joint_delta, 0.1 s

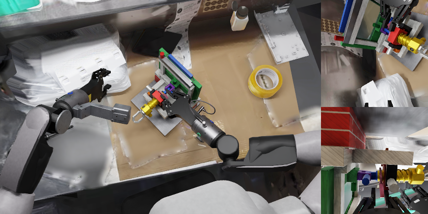R joints 25 56 -75 -122 -132 2 43, 426 -72 144, 89 38 -24, -40 91 -4, 16. L joints -47 51 54 -102 15 2 -49, 516 88 192, 50 -55 -67, -60 33 -73, 39. Camera 108 61 1099, 29 -10 -95, -34 -94 0

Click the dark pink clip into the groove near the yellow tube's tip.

R509510483490502508509506 L527584476492440492475499
